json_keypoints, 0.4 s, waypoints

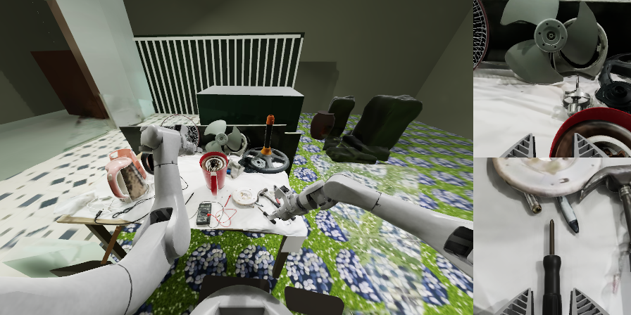R 522 -163 46, 38 29 -88, 61 -80 -1, 32. L 740 241 307, 79 -18 -59, -15 -98 9, 32. Base. Camera 48 25 711, 84 0 -54, 0 -100 0
{"right": {"points": [476.6, -198.0, 151.3, 506.2, -141.9, 46.2, 537.7, -183.3, 45.9]}, "left": {"points": [646.0, 262.1, 377.7, 736.4, 215.3, 309.1, 744.3, 266.2, 304.3]}, "base": [0.0, 0.0, 0.000]}

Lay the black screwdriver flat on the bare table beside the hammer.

{"right": {"points": [467.4, -205.3, 171.2, 496.7, -148.8, 66.0, 528.9, -191.1, 65.7]}, "left": {"points": [624.0, 264.3, 387.4, 718.6, 217.0, 324.8, 726.6, 269.7, 319.9]}, "base": [-0.1, 0.1, 0.000]}
